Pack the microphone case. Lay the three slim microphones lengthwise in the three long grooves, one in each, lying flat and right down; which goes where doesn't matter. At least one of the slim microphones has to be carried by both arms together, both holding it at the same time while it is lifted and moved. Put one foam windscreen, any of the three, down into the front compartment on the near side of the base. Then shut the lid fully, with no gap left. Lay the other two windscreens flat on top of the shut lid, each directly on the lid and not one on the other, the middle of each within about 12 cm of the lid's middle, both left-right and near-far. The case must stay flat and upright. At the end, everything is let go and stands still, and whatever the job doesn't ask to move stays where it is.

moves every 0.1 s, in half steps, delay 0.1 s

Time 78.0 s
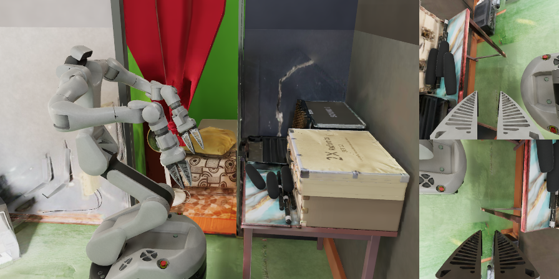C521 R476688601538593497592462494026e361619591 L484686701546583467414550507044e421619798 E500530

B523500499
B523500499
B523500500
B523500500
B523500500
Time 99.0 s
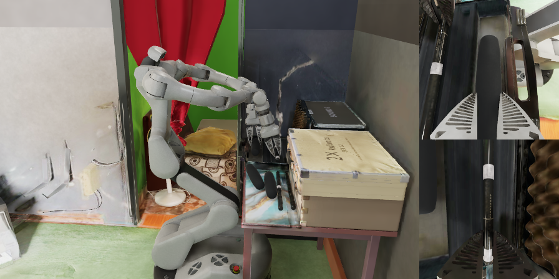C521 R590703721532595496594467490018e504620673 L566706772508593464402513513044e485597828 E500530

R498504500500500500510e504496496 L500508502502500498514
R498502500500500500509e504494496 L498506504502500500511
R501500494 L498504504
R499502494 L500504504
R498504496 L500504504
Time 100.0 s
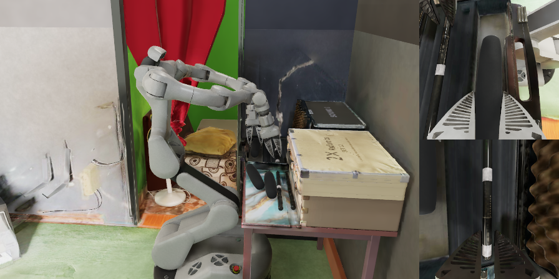C521 R590704721532595497594467490026e505620672 L567707772508593464402514512055e485596828 E500530

R493486491 L496474502
R486472481 L492448503
R481464452 L496428482502500498472
R479460428 L502422462502500496472
R479472392504502500500 L511448425506500495489
R481486369 L518476398507498493500
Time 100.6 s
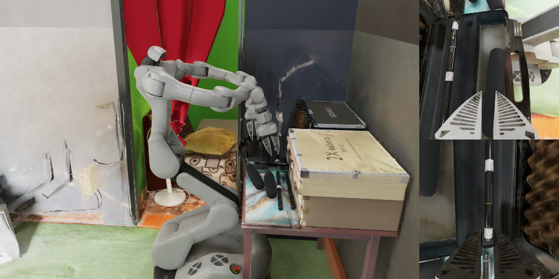C521 R585697712532595498594468491026e508618656 L566695769509594468402514513025e484593828 E500530

R482494355504502500500e486494343 L520490379507500491500
R476498356504500500500e473484348 L518492378507500493500
R487486351504502498500 L518490376507500493500
R484490355 L520486373507500491500
R482492357504500500500 L520486371507500491500e590494415
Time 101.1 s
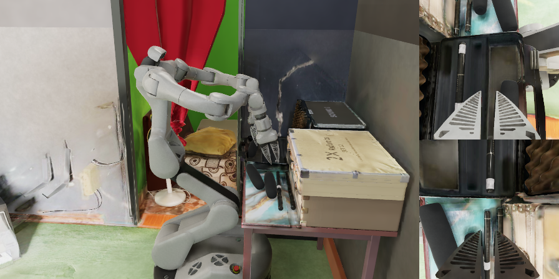C521 R580695678532595501594468490026e502617620 L570694743515596477402518512027e500601817 E500530

R476494360 L522484371507500493500e591478403
R476494358504500500500 L536470376507498489500
R476494360506500499500 L534476378507498489500
R476496358 L522486377507500491500
R476494356504500500500 L522486377509500491500e551462364
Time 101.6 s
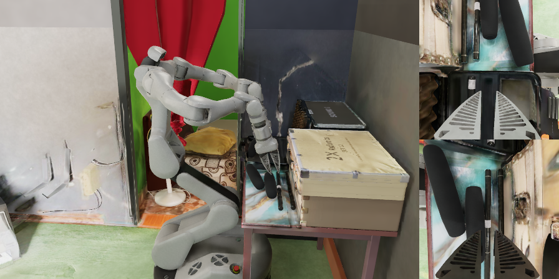C521 R574694644532594505594468490026e482614594 L574694714521597486403523512027e519599792 E500530

R478496357 L522492375509500493500e538456356
R482502355504502500500 L528488377509500491500
R495532384 L524520393505500493500
R509556409502500500500 L521552411504500496500
R509564453 L515562446
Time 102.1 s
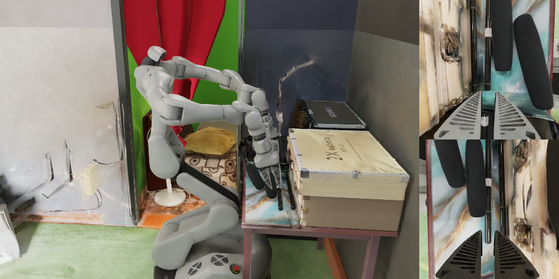C521 R571697612533594508594468489026e464610583 L581696688527596494405528512027e526595760 E500530

R510558481 L505554467e492518459
R508532501 L503530486e496504482
R502512502 L499508492
L499498494
L499498494
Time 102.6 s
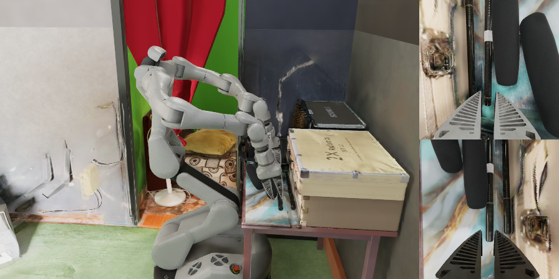C521 R572706608532594509594469489026e464613584 L582705683527596495405528513027e525599751 E500530

L499498494
L500500496
hold
hold
R509514505 L507512505
R517528508 L513526511
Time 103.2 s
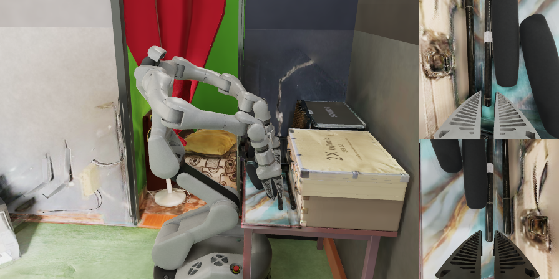C521 R573706608532594508594469489026e464613584 L583705682527596494405528513027e525599751 E500530

R515532511 L511534509
R513530509 L509534505
R509526505 L506528499
R507522505 L506522497
R504514504 L504516498
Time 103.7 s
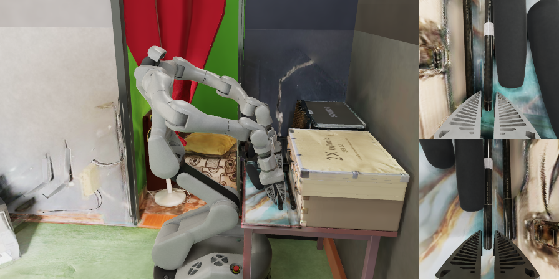C521 R576713609532594508594469489026e468616587 L585712684527596494405527513027e524603750 E500530

R502508504 L504510500
R502504502 L504504500
L504500500
R500500500500500498474 L504500500498500498472
R500500502500500498474 L504500502498500498473
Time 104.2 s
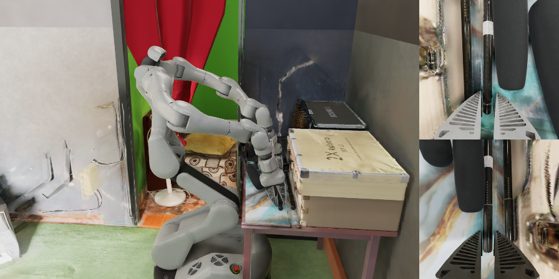C521 R577715610532594509594469489022e468617587 L585714683527596494405527512023e524604749 E500530

R498500502500500500482 L502500502500500500482
R498500500500500500482 L502500502500500500482
R498500500500500500482 L500500502500500500482
hold
hold
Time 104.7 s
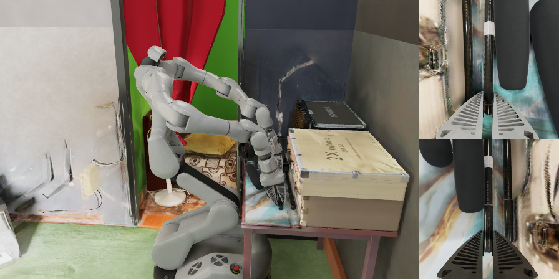C521 R577715610533594509594468490018e468616587 L586714683527596493405528512019e524604750 E500530

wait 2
R502474500 L504474500
R506448499 L506448499
R514416501 L512418503
R517400504 L515402507
R510410541 L510412543
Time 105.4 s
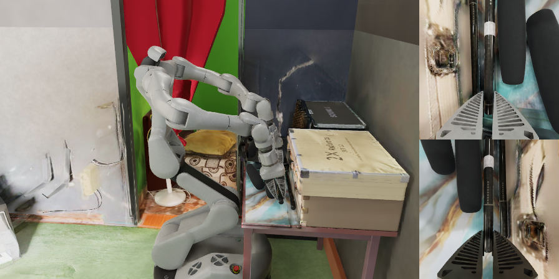C521 R576705610532594508595469490018e469614586 L586703684526596493405527513019e525598753 E500530

R504428576 L502430578
R495460613 L491466615
R493484631 L489490634e493474629
R490494642 L484504644e481476633
R490496642 L486500644
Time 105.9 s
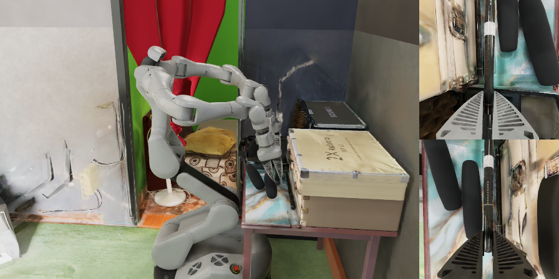C521 R575694633532594508594469489018e476612590 L585693706527596493405528513019e525589776 E500530

R490500640 L486504642
R494502639 L488506642
R500504641 L494506641
R504502642 L500506643
R508504642 L504506642
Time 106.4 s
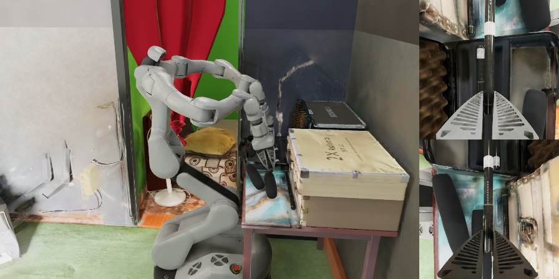C521 R572695667532594508594469489018e492617605 L582694740527596493405528513019e514586804 E500530

R512504641 L508508642
R516506641 L510508642
R518506643 L514510641
R519500627e555448607 L515508627
R526490618e539458609 L518504617
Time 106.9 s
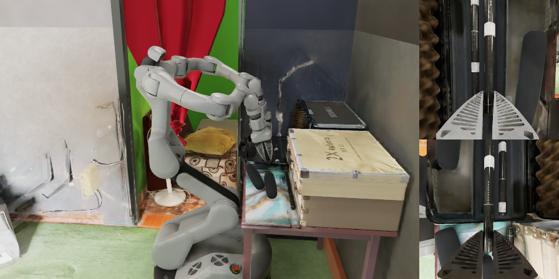C521 R574699700531595509595470490018e506618630 L584696773526596493405527513019e498584820 E500530

R523488590 L513502589
R514494563 L506504562
R507498529 L501504530
R503496512 L499502510
R502496504
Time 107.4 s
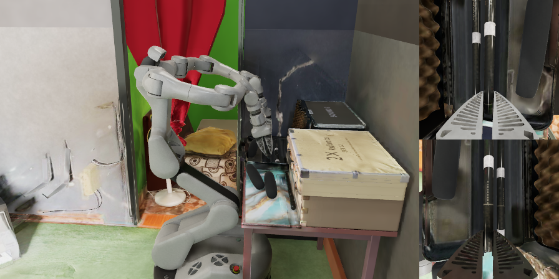C521 R577698716532594508594469489018e511614646 L587697789527596493405528513019e492584825 E500530

R504496502
R504496502
R504496502
R502496502
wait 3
R501510506 L497514506
R499522512500498500490 L495526513
R499526508 L495528509
R500522502 L496520502
R502516498 L498514498
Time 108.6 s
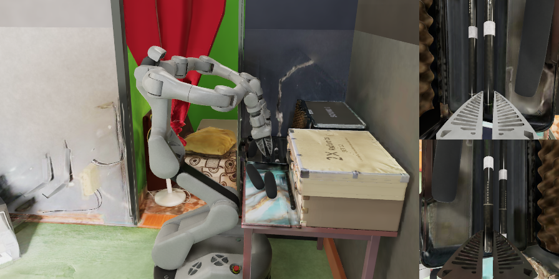C521 R577701718532594509594469491018e511615647 L586700791527596494405528512019e492585825 E500530

R502512496e504490498 L500510496
R502508496500500500514e504488498 L500506496498500500514
R504498496500500498510 L502502496498500498510
R502498498500500498509 L502500496500500498509
L501498494
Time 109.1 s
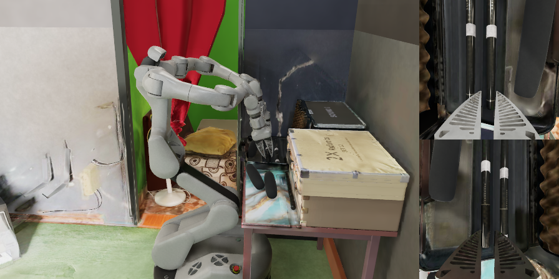C521 R578703718533594509594468491026e511614647 L586702792527596493405528512026e492585825 E500530

L502498496
hold
hold
hold
hold
hold
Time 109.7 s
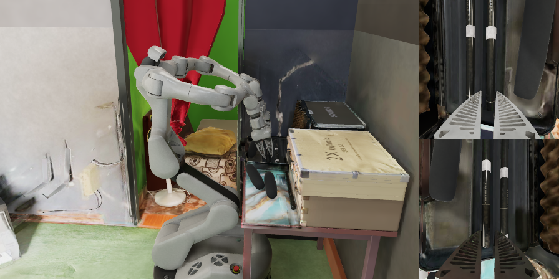C521 R578703717533594509594468491026e511614645 L586702791527596493405528512027e493585824 E500530

hold
R496478484 L498482484
R491456469 L497464468
R488452439502500502540 L499458430498500496493
R484458415504498504540 L502460397497500490493
R484474399506498503526e480454379 L501476369495502486500
R486486397508498503507e467454375 L502488359494502484500
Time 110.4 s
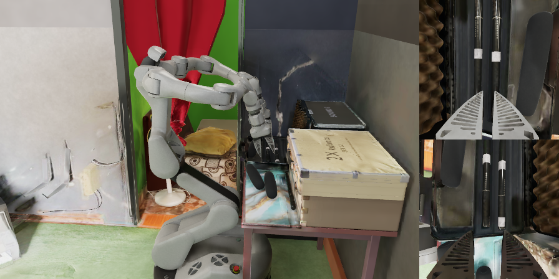C521 R573695705531594512595470492064e509609631 L586695776532594492406533511019e495585823 E500530

R493488392508498501500 L498500358494502484500
R487490393510496503500 L494502358494502484500
R485492391510496503500 L492502356495504486500
R485492393510498503500 L492504354495504486500
R483492393508498503500 L491504352494502484500e557562426
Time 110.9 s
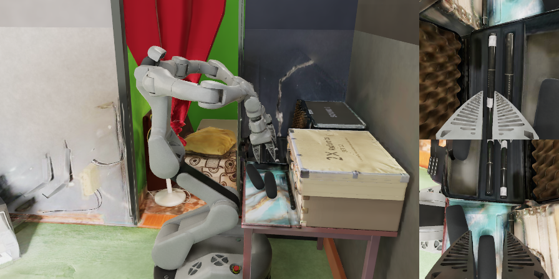C521 R569693680527594521596474493067e496601603 L588692741547588488413548510019e507591812 E500530

R484492395508496503500 L488508355495502486500e554568416
R484492397510496503500 L488510355495504486500
R484494395510498503500 L496506354491508487500
R491496433506500501500 L495502410495502492500
R489498433506500501500 L495510414499498490500e546428397
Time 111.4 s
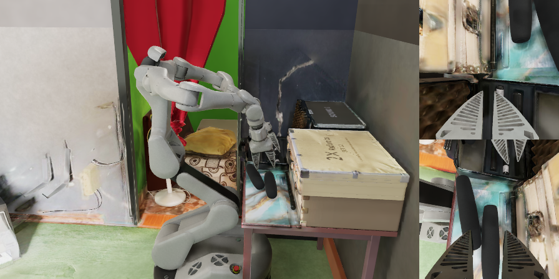C521 R565692655524593528597477494067e477599587 L587693708557580481420559509019e519603791 E500530

R481500411506496503500 L507510389502494482500e552426354
R484504397506498503500 L524524373505490473500e544464315
R489506407 L528550375509488471500e524510295
R491508433 L522560399512488475500e506530319
R490510457 L513560424510492481500e492536354
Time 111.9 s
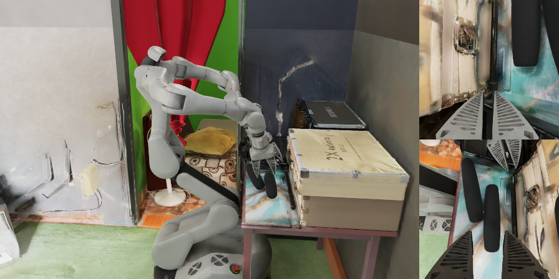C521 R563692635522592533597478496067e465600582 L590701691566574486426567506019e525600770 E500530

R492508481 L496534456505498493500
R493506493 L495512486
R494506499 L498504498
R494506499
R496504498
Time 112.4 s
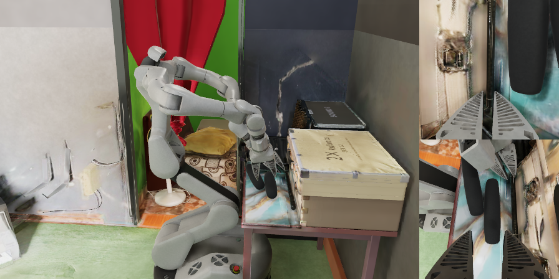C521 R562692631523592533597478495067e463600582 L590707683570570490430571507019e524604753 E500530

R496504498
R496504500
hold
hold
hold
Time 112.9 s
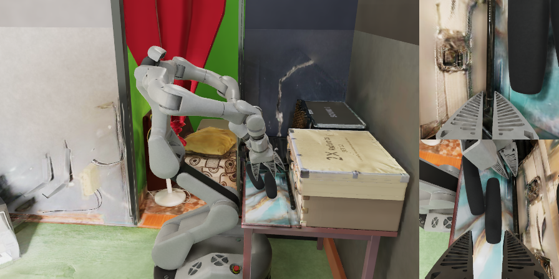C521 R562693631522592533598478495067e463600582 L590707683570571490430571507019e524604753 E500530

hold
L510512499
L520522498
L525516493498502498500
L523510492e500476480
L521508494e500474476
L527498489
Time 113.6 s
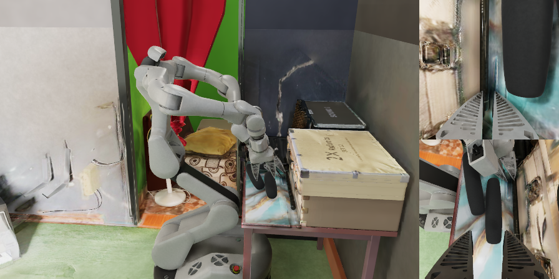C521 R562693631522592533598478495067e463600582 L592714684569572491428569507019e524602750 E500530

L500500500500500500500 B500500500
L500500500
L496494500
L502490498
L496486500
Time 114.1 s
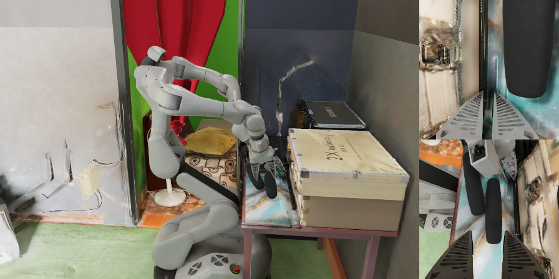C521 R561693631522592533598478495067e463600582 L593714684568572491428569508019e524602750 E500530

L496490500
L498494500
hold
hold
hold
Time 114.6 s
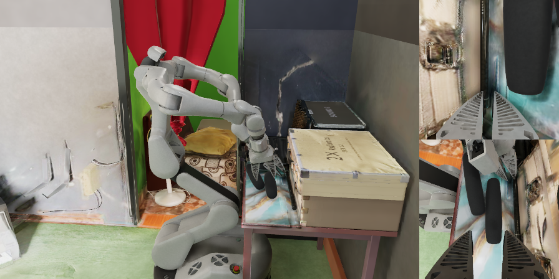C521 R561693631522592533598478495067e463600582 L592712684569572491428569508019e524601751 E500530

L507496493498500496500
L513496491
L515498490498500496500
L517496488
L515500492500502496500e500476478
L511502493e500474476
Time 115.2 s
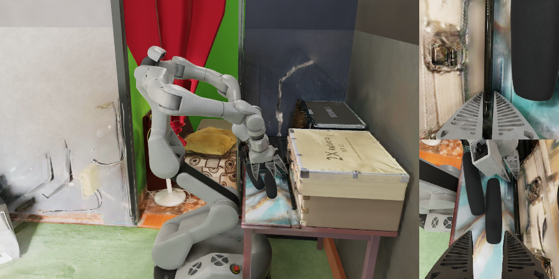C521 R561693631522592533598478495067e463600582 L594713683570571490429570507019e524601749 E500530

L519492488
L515498492
L506504497
L506498497
L506498497e499492494
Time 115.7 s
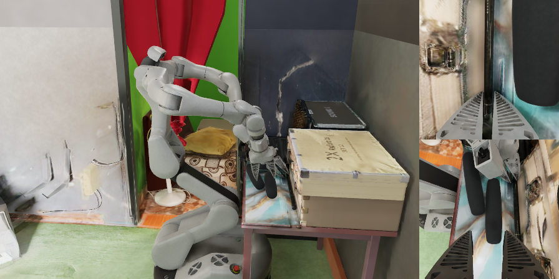C521 R561693631522592533598478495067e463600582 L596713683570570490430571507019e524599746 E500530

L506498497
L506496495
L504496498
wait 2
L504500498
L504502498
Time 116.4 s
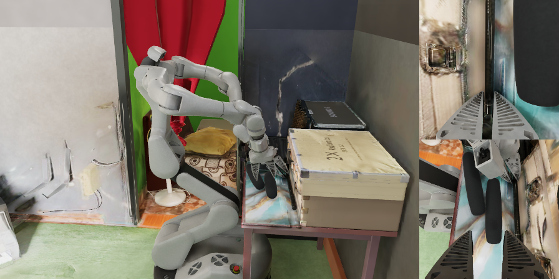C521 R561693631522592533598478495067e463600582 L596713682571570490430571507019e524598746 E500530

L504504500
L504506502
L506506501
L506504501e499488486
L506502501e499486486
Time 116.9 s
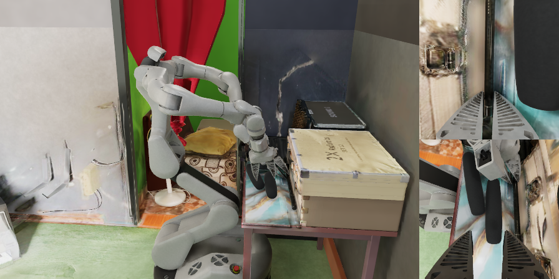C521 R561693631522592533598478495067e463600582 L597714682571570489430571507019e523598745 E500530

L506498499
L504498502500500500481
L502500502500500500480
L504498500500500498483
L504498500500500498483
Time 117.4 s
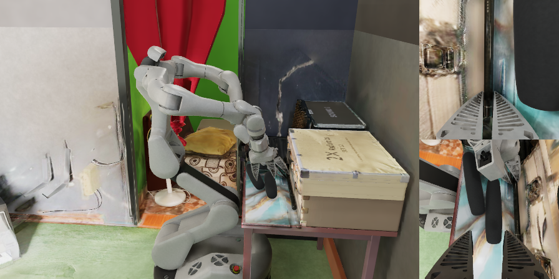C521 R561693631522592533598478495067e463600582 L597714682570570490430571507018e523596744 E500530

L502498502500500500483
L502498502
L502500500
L502500500
hold
L486482503
L472466505
L466450503497502506490
L466442505495506511490
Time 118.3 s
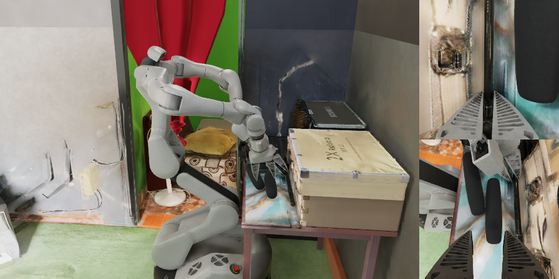C521 R561693631522592533598478495067e463600582 L594709682571570489430571507018e524593747 E500530

L477428512491508515490
L482424520492510521490e503392566
L498438557494508521490e494396581
L509454590496504519490
L516478625500502516490
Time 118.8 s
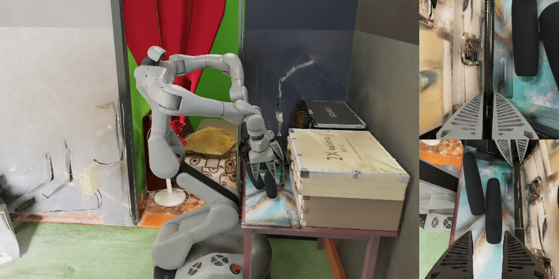C521 R561693631522592533598478495067e463600582 L589695690558579480420560509018e525574763 E500530

L522490637502500516490
L518498645504498518490
L520494641502500518490
L520496639504500516490e464486588
L524494640503498514490e466496582
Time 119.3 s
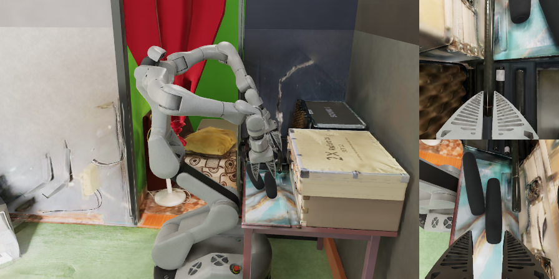C521 R561693631522592533598478495067e463600582 L593694725544588482412547512018e518563786 E500530

L519504647504496516490
L521502647503496514490
L524498642505496512490
L520502645507496511490
L519502631507496509490e482518538
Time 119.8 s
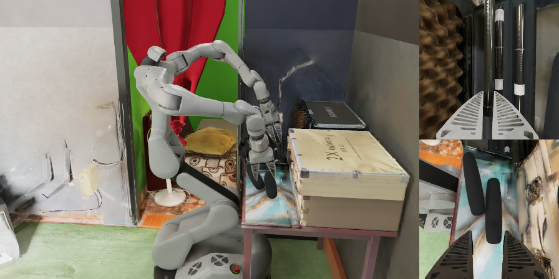C521 R561693631522592533598478495067e463600581 L598695762534593488407535513018e511562800 E500530

L516502621505496508490e487524531
L505512592503496508490
L501510566503498508490
L499506530
L495508513
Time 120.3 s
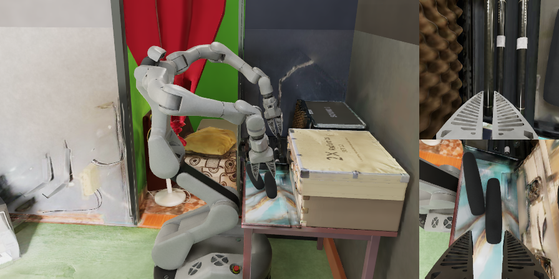C521 R561693631522592533598478495067e463600581 L602695785529595492405530512018e509565805 E500530

L492508501
L492506501
L492506501
L494506501
L496504500
hold
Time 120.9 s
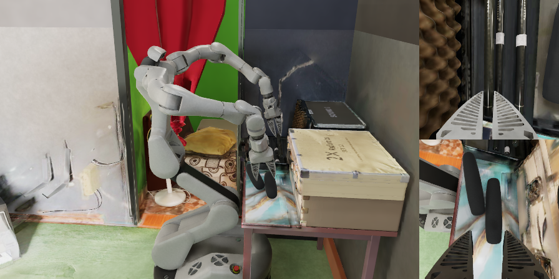C521 R561693631522592533598478495067e463600581 L602696786528596492405529512018e510566804 E500530

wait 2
L522512498
L544522498
L535530492
L515534492
L507524493
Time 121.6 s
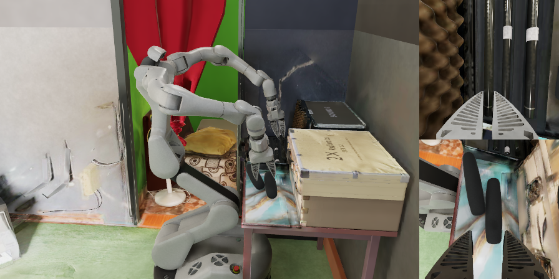C521 R561693631522592533598478495068e463600581 L607700787528596493405528513018e514570800 E500530

L507512493
L501506494500500502514
L501502494500500502510
L501500492498500500509
L497500494
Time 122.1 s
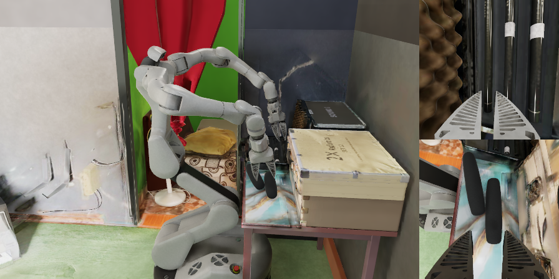C521 R561693631522592533598478495068e463600581 L608702787528596494405528513025e516572798 E500530

L497500494
L499500494
L499500494
L499500494
L500502496
L500502496
L500500496
L500500496
L500500496
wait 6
L487476491
L475450486
L472406481500498498540
